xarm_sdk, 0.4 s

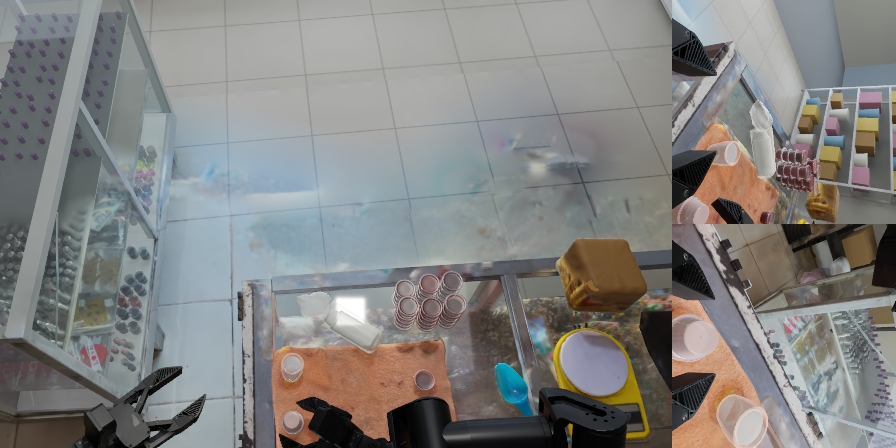R 273 118 51, 36 69 -63, 89 -46 0, 65. L 319 306 158, 67 -66 -34, -71 -71 0, 68. Camera 75 42 1258, 48 0 -88, 1 -100 1
right.set_servo_cartesian([272.7, 117.6, 51.3, -179.6, -50.8, 62.1])
right.set_gripper_position(538)
left.set_servo_cartesian([319.5, 305.8, 158.2, -179.4, -70.3, -45.4])
left.set_gripper_position(562)

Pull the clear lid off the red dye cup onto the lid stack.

right.set_servo_cartesian([271.7, 115.7, 61.5, -179.4, -50.7, 62.0])
right.set_gripper_position(561)
left.set_servo_cartesian([319.5, 305.6, 158.5, -179.3, -70.2, -45.6])
left.set_gripper_position(563)
